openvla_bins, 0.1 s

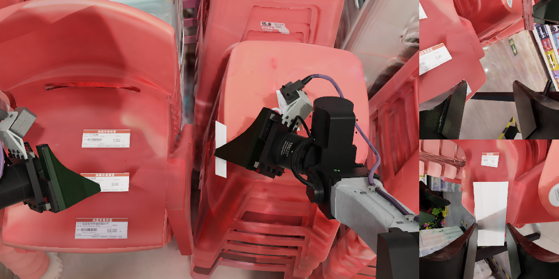R 33 22 886, -78 -28 56, 52 22 83, 36. L -204 71 841, 76 -28 58, 62 3 -79, 60. Camera 928, 6 -47 -88

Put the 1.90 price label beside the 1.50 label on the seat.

118 131 126 121 114 129 85 128 125 128 121 137 119 177
